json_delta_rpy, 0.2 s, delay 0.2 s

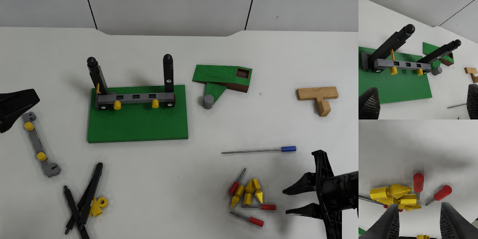R 171 -230 58, 2 60 -80, -100 3 0, 32. L 275 238 250, 71 -55 -44, -15 -73 67, 68. Camera 11 -14 700, 47 0 -89, 1 -100 0

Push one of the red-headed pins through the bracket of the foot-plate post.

{"right": {"position": {"x": 0.8, "y": 6.2, "z": -8.6}, "rotation": {"roll": -0.5, "pitch": 0.1, "yaw": -0.3}, "grip": 0.31}}
